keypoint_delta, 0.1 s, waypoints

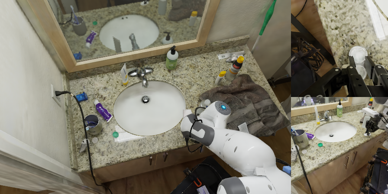R 230 1143 357, -22 98 -2, 9 5 100, 23. Camera 1172, 0 89 45, 100 0 0

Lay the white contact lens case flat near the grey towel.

R501510516504503531500499490
